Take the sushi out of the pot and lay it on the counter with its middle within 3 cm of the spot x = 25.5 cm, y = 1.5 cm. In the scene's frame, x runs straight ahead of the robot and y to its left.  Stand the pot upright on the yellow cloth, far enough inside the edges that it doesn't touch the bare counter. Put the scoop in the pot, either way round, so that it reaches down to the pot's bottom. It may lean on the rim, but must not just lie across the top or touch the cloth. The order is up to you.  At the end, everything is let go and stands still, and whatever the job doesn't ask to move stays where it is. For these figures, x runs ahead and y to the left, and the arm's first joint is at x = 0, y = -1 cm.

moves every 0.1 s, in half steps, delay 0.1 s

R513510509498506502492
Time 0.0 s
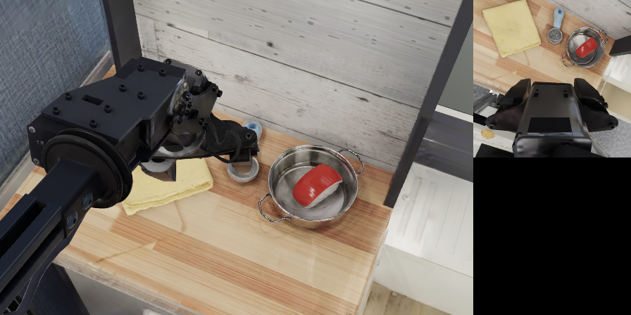C556 R493610326514593533401515500056

R525524516496514506492
R544544530491532511495
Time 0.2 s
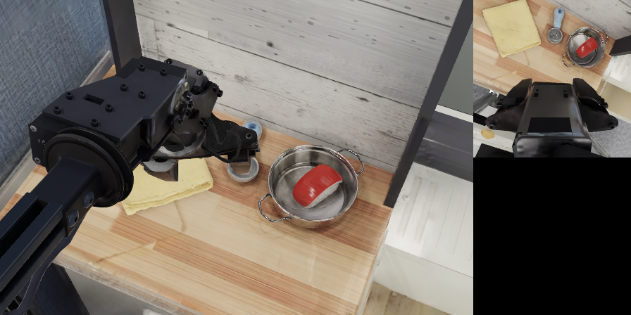C556 R494611327514594532401514502049

R565558540487550515500
R571566542482558519500
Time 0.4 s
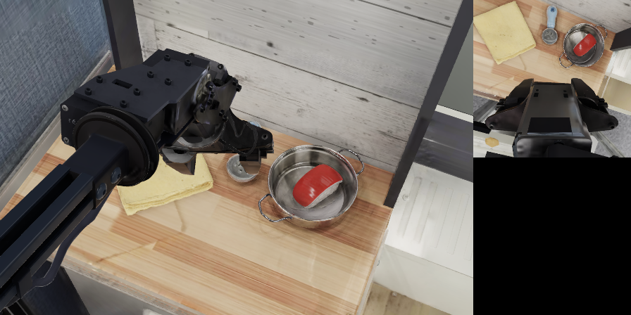C556 R498614330513595528401510514049

R571568540480564520500
R571566540480564520500
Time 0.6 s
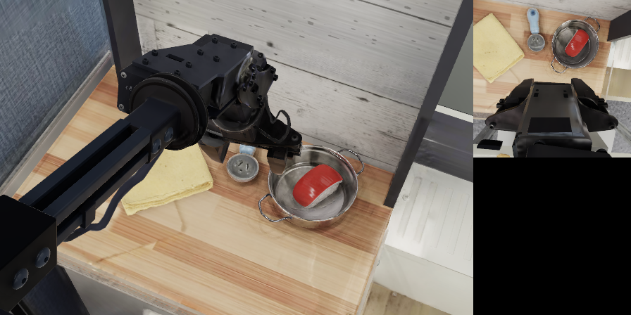C556 R504620335512597521407504535049

R569568538480562522500
R565572536482556521500
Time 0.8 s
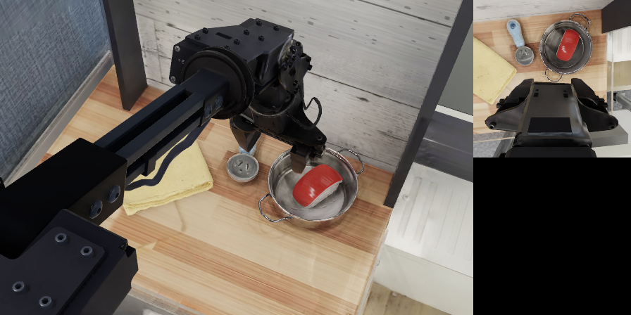C556 R511625340509599512417501556049

R564574531485550517500
R546568520489534511500
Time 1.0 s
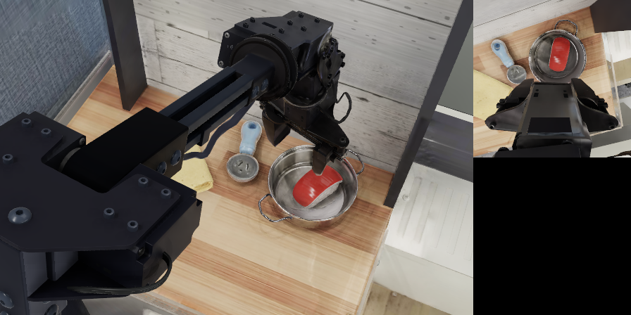C556 R517630344505600506429500570049

R529564512493520509500
R514556501495514508500
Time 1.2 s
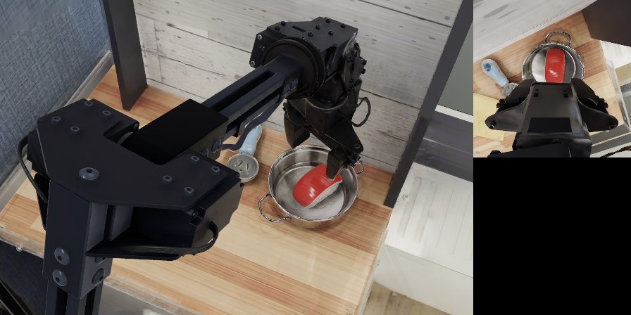C556 R521636346502600502436500577049

R509552493498512506500
R504526496500504502500
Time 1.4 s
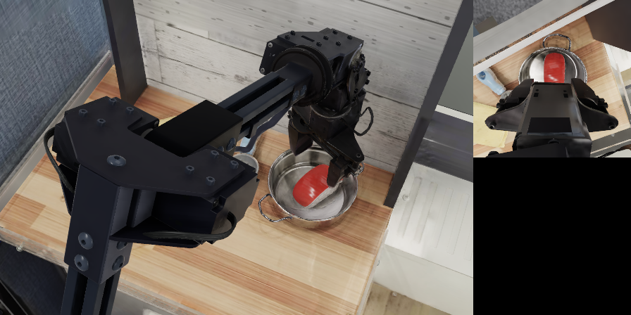C556 R522641347501600501439499579049

R504502502500498500500
hold
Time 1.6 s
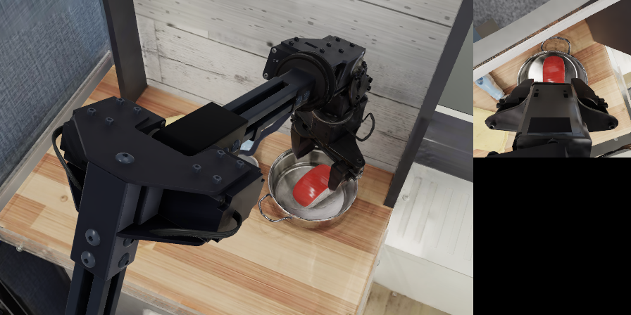C556 R522642347501600501439499579049

R502504500
R502504500
R502504500
R502506498
R502504498
R502504498
R502504500
R502504500
R502504498
R502506498
R502504500
R500504500
R502506498
R502520500
R500536500
R500546498
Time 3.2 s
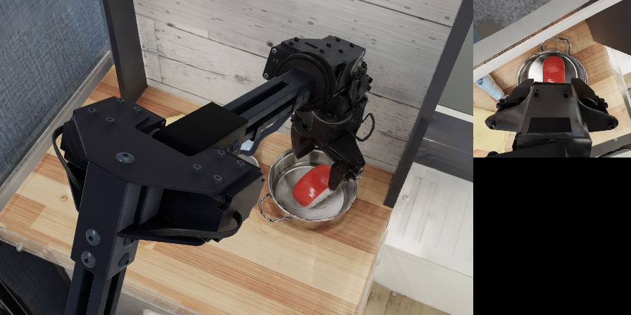C556 R523642347501600502439499579049

R500550498
R494550496498498504500
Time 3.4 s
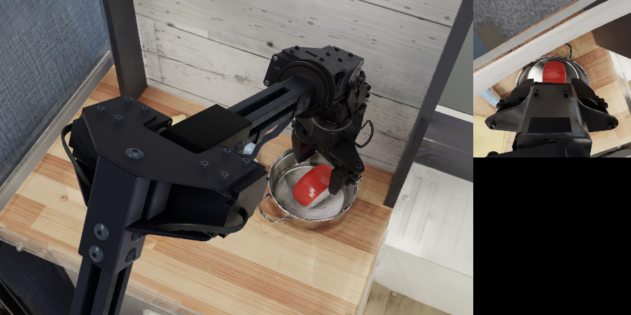C556 R523647348501600502439499579049

R486548497498496506500
R496526496498500502492
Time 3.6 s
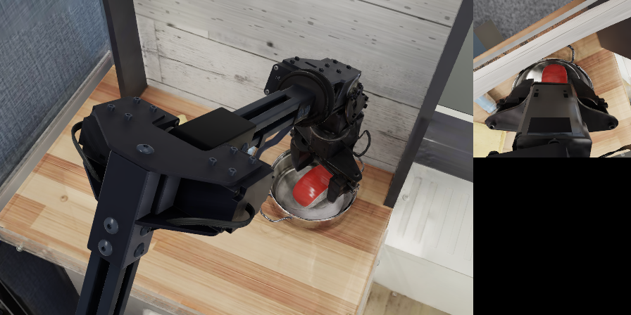C556 R523650347501600502438499579049

R508504497498504500492
R506500499500502500473
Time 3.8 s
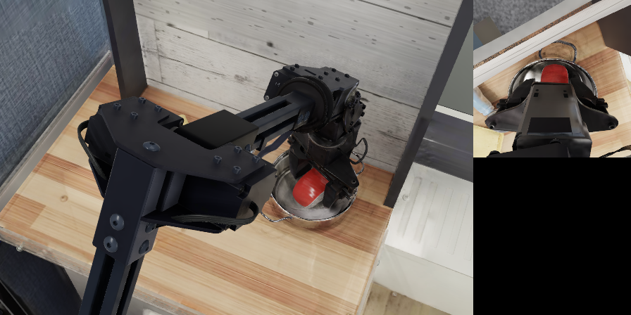C556 R522651347500600501438499579043

R504502500500500500476
R502504500500502500488
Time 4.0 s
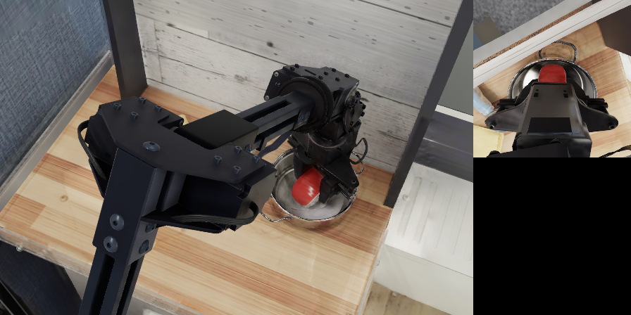C556 R522651347500600501438499579029

R500506498500502500490
R502504500500500500490
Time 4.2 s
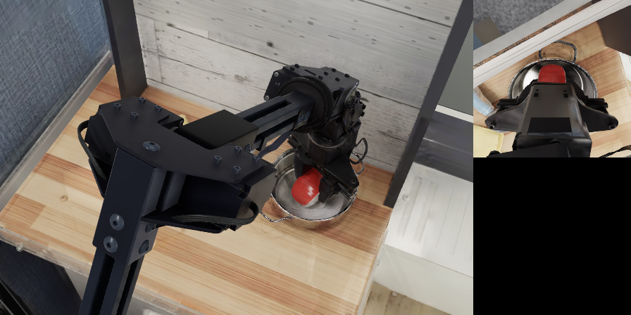C556 R522651347500600501438499579029

R502504498500502500490
R502486500
R502466500
R502454500
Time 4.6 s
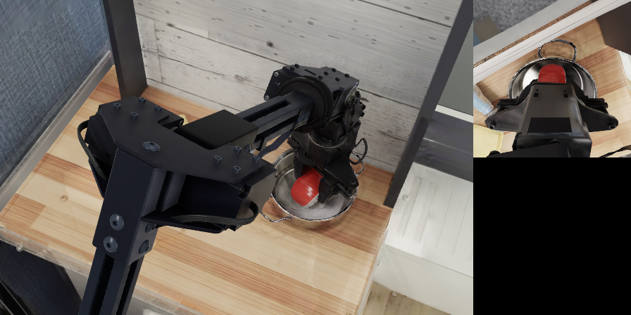C556 R522650346498600499438500579029

R506442504
R512446503
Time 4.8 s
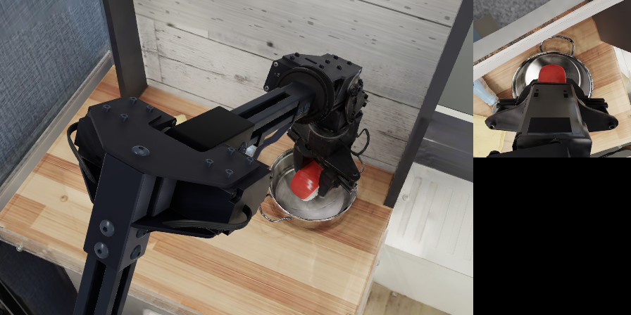C556 R522646347499600500438499579029

R518454500502502494490
R508482501500500496490
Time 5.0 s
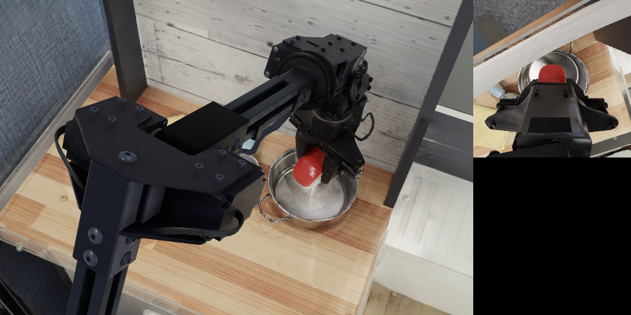C556 R522641347499600500438499578029

R498506502500500502490
R498510500
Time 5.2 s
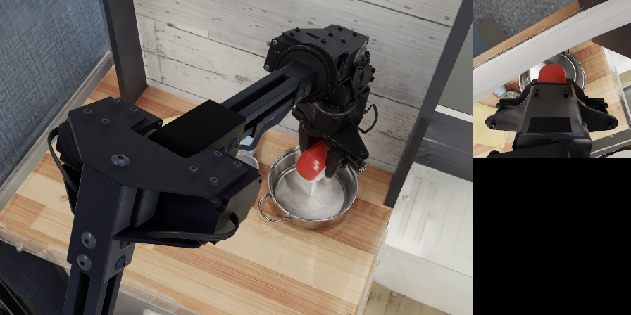C556 R523639347501600501438500578029

R502508498
R502506498
hold
hold
hold
R500504500
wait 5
R485502491
R469502481
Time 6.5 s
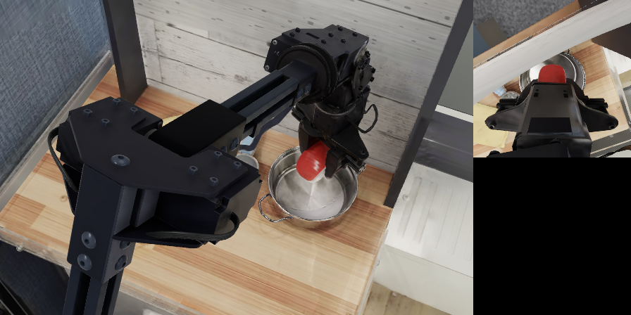C556 R522639347500600501438500578029

R441502465
R423490459
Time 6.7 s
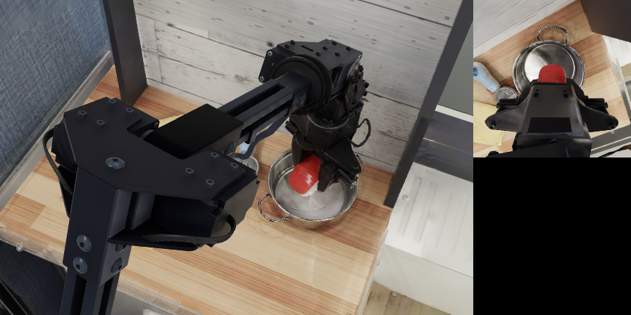C556 R520641343499600498439501579029

R405488456
R398490451
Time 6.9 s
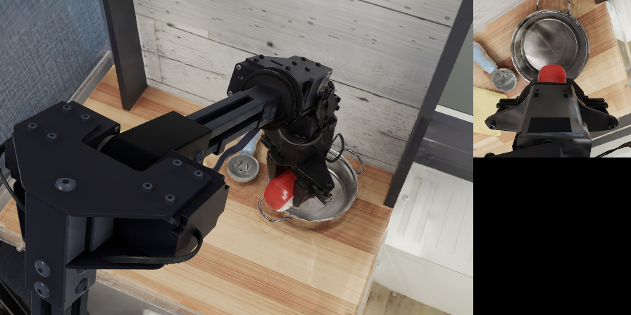C556 R512641338499600499440501580029

R402494452
R407498456
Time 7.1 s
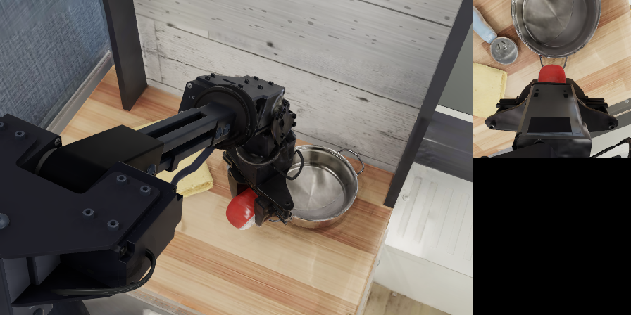C556 R502641333499600499440501580029

R432518470
R452540480
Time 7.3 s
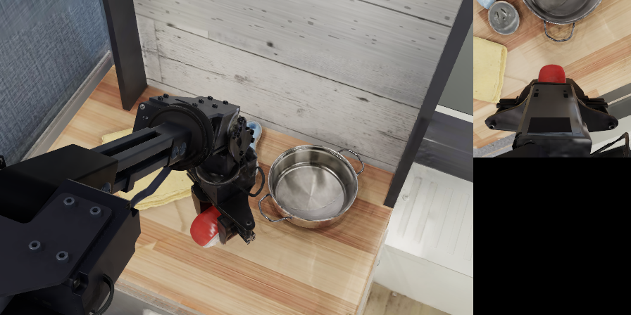C556 R492643328500600500439500579029

R475544488
R487542493
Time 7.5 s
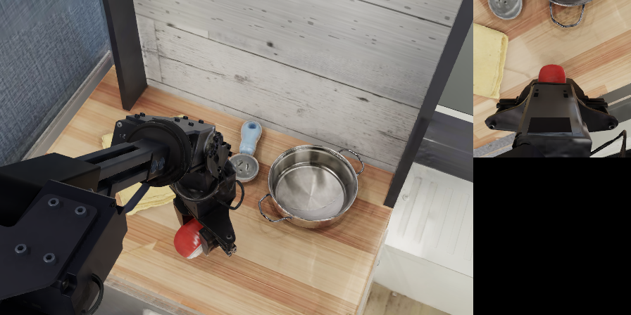C556 R490645328501600502439499579029

R489540493498502502490
R483538491
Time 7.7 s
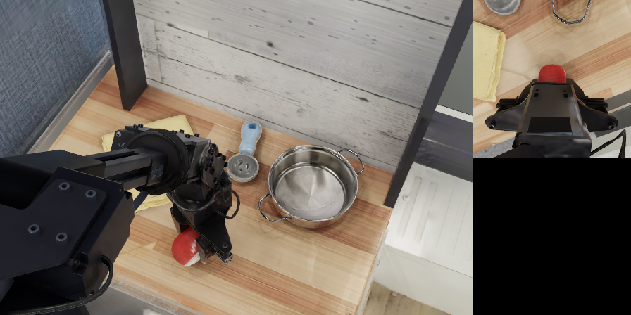C556 R490649327501600502439499579029

R492516497
R502498500498496500490
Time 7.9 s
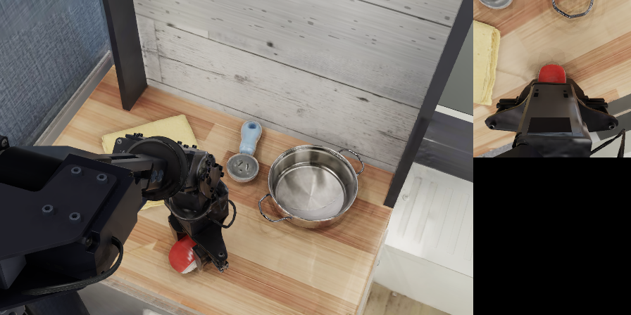C556 R489652327500600502440499580029

R502498502500498500514
R498500498500500500512
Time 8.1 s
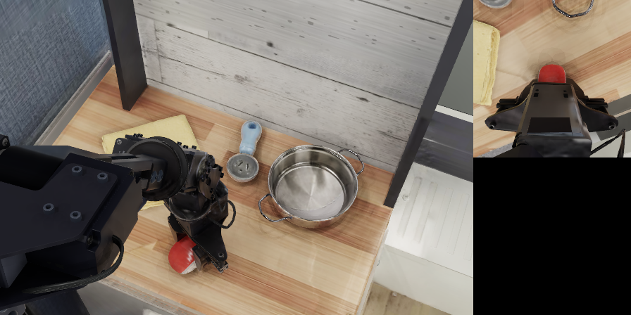C556 R489652327500600502440499580030

R498500498500498500508
hold
